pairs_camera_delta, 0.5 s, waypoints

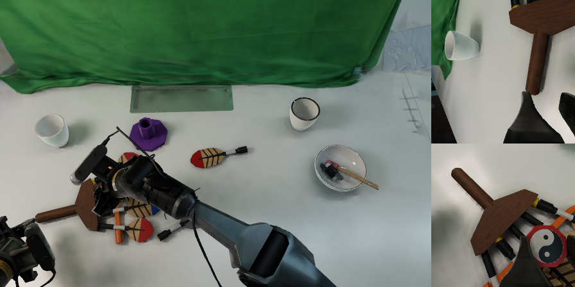R -242 99 806, -51 18 84, 48 -76 45, 41. L -393 189 766, -1 -32 95, 28 91 31, 34. Camera 824, 2 -51 -86

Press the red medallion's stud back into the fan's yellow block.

R: position x=+4 y=+6 z=+4 rotation rx=-0.5 ry=+0.5 rz=-0.3 grip=-41 | L: position x=+0 y=+0 z=+0 rotation rx=+0.0 ry=+0.0 rz=+0.0 grip=+1
